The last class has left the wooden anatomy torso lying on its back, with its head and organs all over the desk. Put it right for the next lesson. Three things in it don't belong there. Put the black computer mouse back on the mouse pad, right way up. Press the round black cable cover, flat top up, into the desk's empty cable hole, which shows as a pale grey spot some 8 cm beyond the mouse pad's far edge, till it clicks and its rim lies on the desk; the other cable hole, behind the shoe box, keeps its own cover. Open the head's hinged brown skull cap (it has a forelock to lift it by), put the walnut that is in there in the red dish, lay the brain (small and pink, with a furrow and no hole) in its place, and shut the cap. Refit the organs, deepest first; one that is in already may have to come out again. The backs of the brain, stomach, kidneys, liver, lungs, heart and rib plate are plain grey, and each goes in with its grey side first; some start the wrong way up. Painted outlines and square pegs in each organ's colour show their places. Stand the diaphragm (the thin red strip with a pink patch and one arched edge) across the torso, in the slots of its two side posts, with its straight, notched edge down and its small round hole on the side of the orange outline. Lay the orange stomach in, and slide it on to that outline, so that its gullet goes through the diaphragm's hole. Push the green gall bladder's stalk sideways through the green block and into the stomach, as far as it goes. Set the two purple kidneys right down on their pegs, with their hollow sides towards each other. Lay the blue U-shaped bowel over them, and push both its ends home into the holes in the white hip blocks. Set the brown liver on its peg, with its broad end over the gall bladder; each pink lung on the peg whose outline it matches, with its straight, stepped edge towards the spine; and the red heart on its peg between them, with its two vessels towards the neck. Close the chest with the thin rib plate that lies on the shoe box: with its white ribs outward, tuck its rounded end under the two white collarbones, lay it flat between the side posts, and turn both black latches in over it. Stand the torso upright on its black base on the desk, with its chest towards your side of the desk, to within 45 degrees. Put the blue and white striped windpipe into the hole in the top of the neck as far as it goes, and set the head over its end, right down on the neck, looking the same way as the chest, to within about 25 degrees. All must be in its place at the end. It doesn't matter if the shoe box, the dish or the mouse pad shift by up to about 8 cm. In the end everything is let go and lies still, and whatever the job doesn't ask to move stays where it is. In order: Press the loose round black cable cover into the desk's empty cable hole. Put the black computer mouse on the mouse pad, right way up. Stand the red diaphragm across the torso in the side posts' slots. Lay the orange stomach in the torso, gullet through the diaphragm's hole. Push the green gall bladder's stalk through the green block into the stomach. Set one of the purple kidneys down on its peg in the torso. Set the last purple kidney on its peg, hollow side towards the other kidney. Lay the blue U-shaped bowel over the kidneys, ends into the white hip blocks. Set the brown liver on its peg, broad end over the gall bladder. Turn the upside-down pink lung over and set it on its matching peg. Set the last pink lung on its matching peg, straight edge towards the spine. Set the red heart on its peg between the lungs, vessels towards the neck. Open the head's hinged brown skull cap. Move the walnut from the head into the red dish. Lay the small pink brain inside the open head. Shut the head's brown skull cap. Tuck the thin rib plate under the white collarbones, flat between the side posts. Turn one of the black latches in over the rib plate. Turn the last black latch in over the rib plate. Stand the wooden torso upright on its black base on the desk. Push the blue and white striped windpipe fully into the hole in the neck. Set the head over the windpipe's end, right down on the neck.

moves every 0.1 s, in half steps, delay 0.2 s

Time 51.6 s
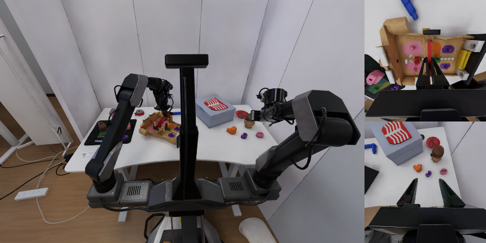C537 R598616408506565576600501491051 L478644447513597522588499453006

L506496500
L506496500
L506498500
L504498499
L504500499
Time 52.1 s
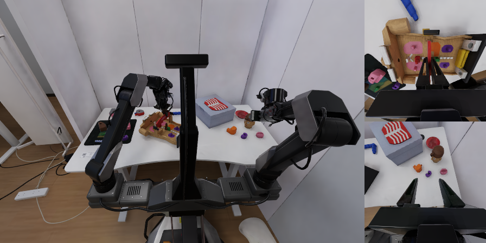C537 R598616408506565576600501491051 L478642448513597523588499453006

L504500499
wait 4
L498504501
L496506501
L496508501
L496510501
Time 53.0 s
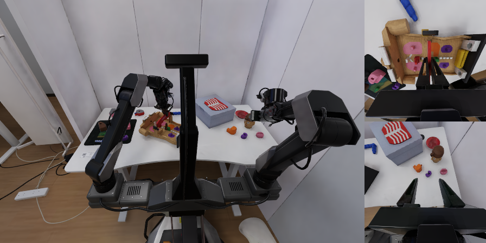C537 R598616408506565576600501491051 L479642448513596523588499452006

L497510503
L496510501
L494512500
L494510500
L494510500
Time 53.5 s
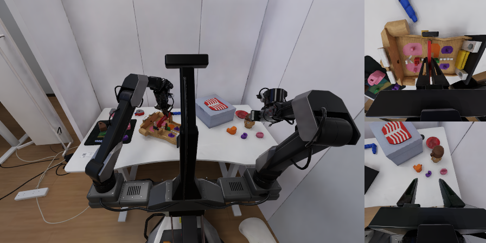C537 R598616408506565576600501491051 L479643448514596523588499452006

L494510500
L496516498
L495520497
L495522497
L493528495
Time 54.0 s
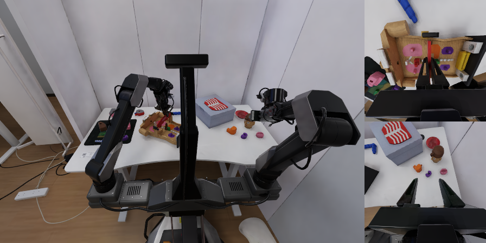C537 R598616408506565576600501491051 L479644448514596525588500452006

L500500500500500500495
hold
L499504498
L498504501
L497504500
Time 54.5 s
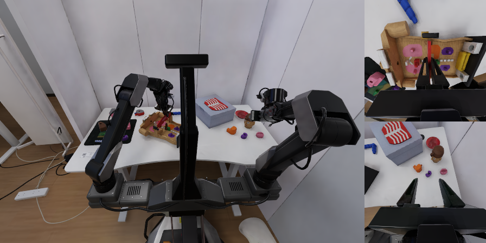C537 R598616408506565576600501491051 L479644449514596525588500452006

L495500497496498501495
L492496494494498502495
L493494495
L493492498496498501495
L494494500
L498496504
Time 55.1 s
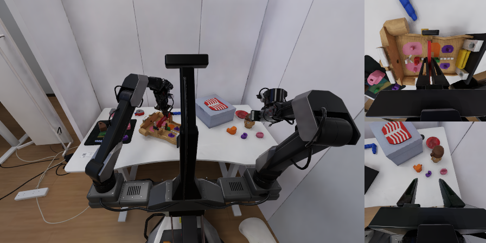C537 R598616408506565576600501491051 L478644447513597522588499452006

L497500503
L497500503
L496500501
L496498501
L496498501
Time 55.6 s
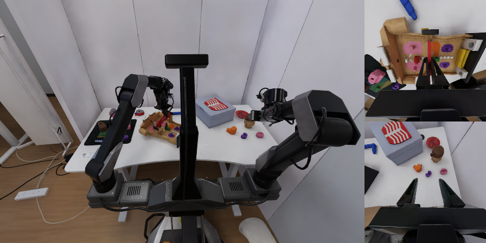C537 R598616408506565576600501491051 L478643447513597521588499452006

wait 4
L501502502
L501506502502500499495
L501504502
hold
hold
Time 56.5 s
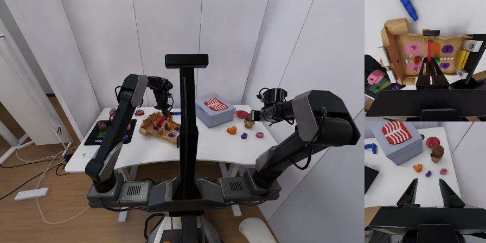C537 R598616408506565576600501491051 L478644448513597522588499453006

hold
L497502500
L496504498500500503495
L497506500
L499508498
L497510500
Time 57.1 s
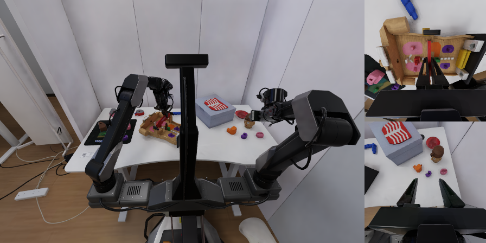C537 R598616408506565576600501491051 L478644448513597522588499453006

L499510498
L497514500
L499520498
L497518500
L499518498
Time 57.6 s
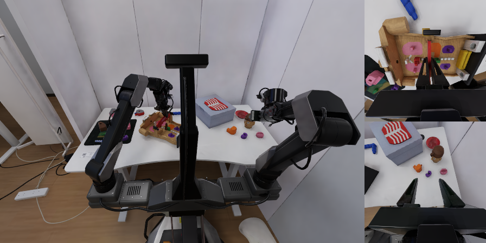C537 R598616408506565576600501491051 L478645448513597522588499453006

L499518498
L499516498
L499518498
L499518498
L499516498
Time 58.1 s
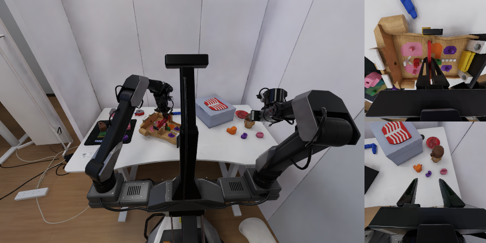C537 R598616408506565576600501491051 L478648448513597522588499453006

L499516498
L500518500
L499518498
L500518497
L499518498
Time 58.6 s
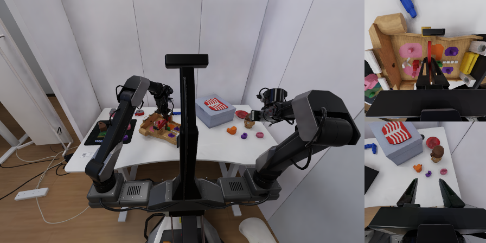C537 R598616408506565576600501491051 L478651448513597522588499453006

L499514498
L499516498
L499518498
L499516498
L500516497
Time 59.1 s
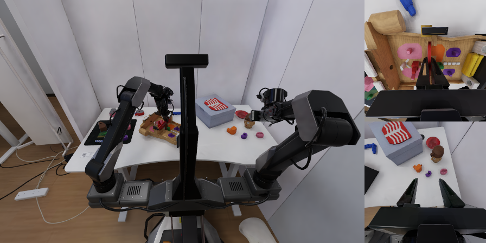C537 R598616408506565576600501491051 L478654448513597522588499453006

L500516500
L499516498
L500512497
L499506498
hold
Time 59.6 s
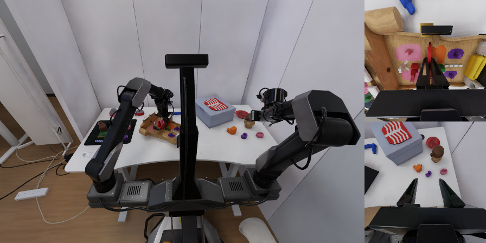C537 R598616408506565576600501491051 L478657448513597522588499453006

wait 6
R509516532494518502500 L499502498500500500514
R517532562488536508500 L500502500500500500508
R504558590484544506500 L500482497
R497570598486550502500 L502458499
R472584596493546495500 L503442503
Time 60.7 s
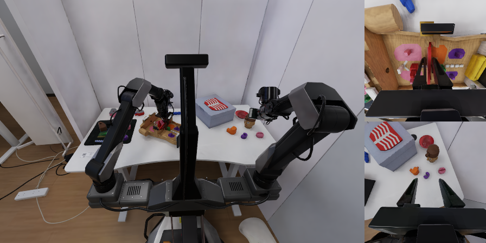C537 R602620415519568571596503471051 L478658447512597521588499453014

R461590589501546489500 L507432508
R445592571507536486500 L505454506
R441588557511528485500 L504476505
R449574536511518488500 L504490502
R459560523511512491500 L504494499
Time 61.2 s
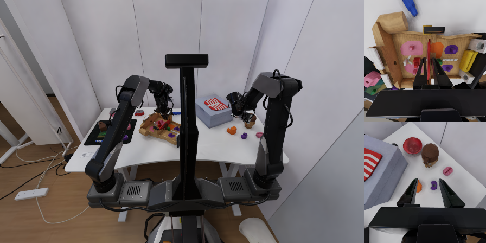C537 R596639436552564557574500433051 L478649447512597521588499453014

R474544510508508493500 L504494499
R483536504503504495500 L504494499
R494528502 L506496500
R498522501 L503496500
R501516502
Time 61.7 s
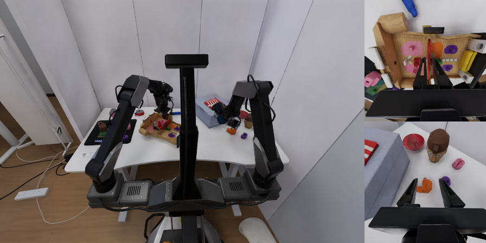C537 R589650439561556556567500426051 L478649447512597521588499453014

R502514499
R502510499
R502506499
hold
hold
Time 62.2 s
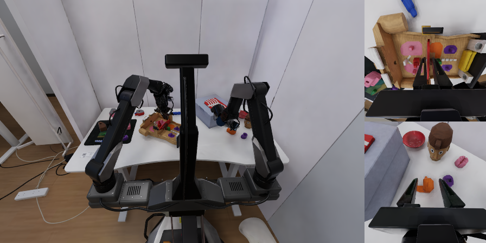C537 R588653440561556556567501426051 L478648447512597521588499453014

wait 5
R502516499498498501500
R503534497
R505538496
R503534497
R500522500
R499518498
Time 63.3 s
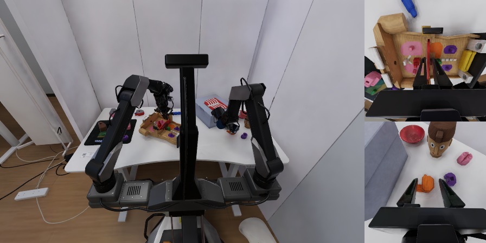C537 R589659440561556556567501426051 L478648447512597522588499453014

R499512498
R500510500
R498506501
hold
R498502501500498500470
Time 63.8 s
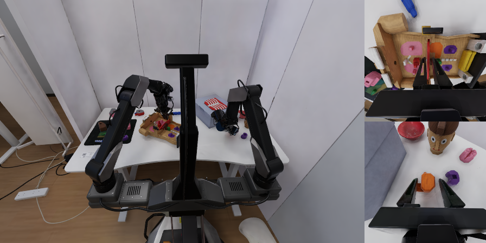C537 R589662440561556556567501426051 L478648447512597522588499453014

R498500501500498500470
R500500500499500498482
R500500500499500498489
R499500498498500501489
R499500498500500500489
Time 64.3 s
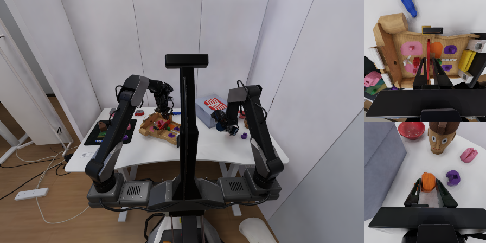C537 R589662440561556556568501426032 L478648447512597522588499453014

hold
hold
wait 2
R498474504 L473482505503494497500
R495446507501500502490 L444462509509488495500
R487420519501496502490 L407440506512480492500
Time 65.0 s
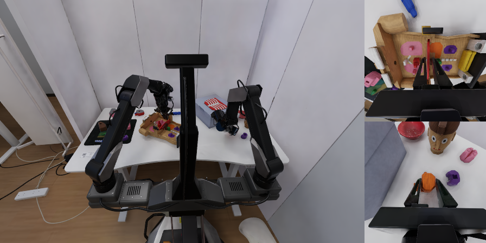C537 R589662439561556556568499427032 L478648447512597522588499453014

R478406535504494502490 L388426502516476491500
R472392535495488497490 L381420492519474491500
R467382532488484495490 L381420482519474491500
R453382528481472493490 L382424465519476494500
R440392523474460491490 L383428456520474496500
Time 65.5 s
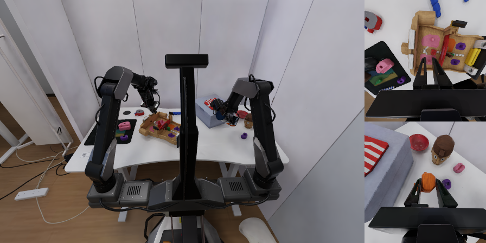C537 R586644443560558555572492431032 L457635447514593534595498468014

R428424518471454494490 L389434443522474494500
R419448517472450498490 L391438433523474496500
R410468515474448501490 L398446419524472497500
R404478515480448504490 L401450411526472499500
R393490514484444509490 L414460398525472502500
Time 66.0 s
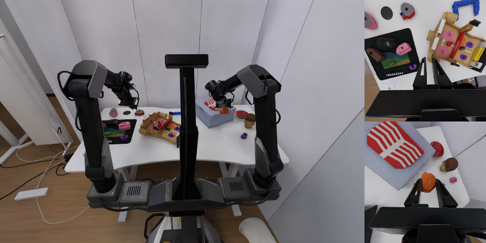C537 R570626448542570558591473468032 L432622435510586550599497487014

R389496512485444510490 L420466392528470505500
R383500512491444514490 L437480391527474503500
R377502514494444518490 L448488394525474505500
R377502511499446520490 L462496411521478506500
R376502510503448521490 L474500430517482507500
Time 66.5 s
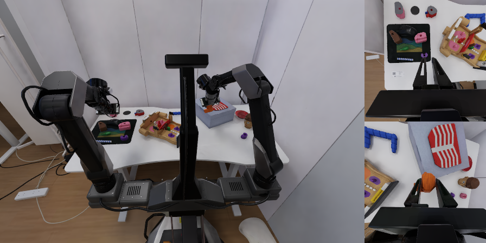C537 R542626450505581558596479521032 L415616412497574567600497508014

R376504504505448524490 L482502449514488507500
R378508503508448525490 L489506460510490505500
R381514497512450526490 L492504475505494503500
R383520493514450528490 L496502490
R398534483514454528490 L497500497
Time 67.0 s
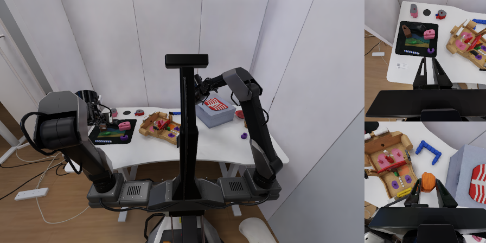C537 R512628451462576552578496563032 L410616399486566574598499519014

R410546482515458527490 L497504497
R443554480510470518490 L497504497
R467558484508482512490 L497504497
R488548489504490507490 L500504497
R499536493501496504490
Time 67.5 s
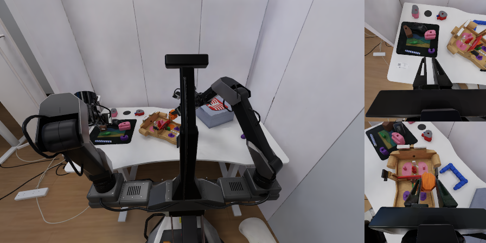C537 R490637448431559541551501586032 L410616398485565574598500520014

R503524497
R504520499
R503516500
R501512502
R501510502
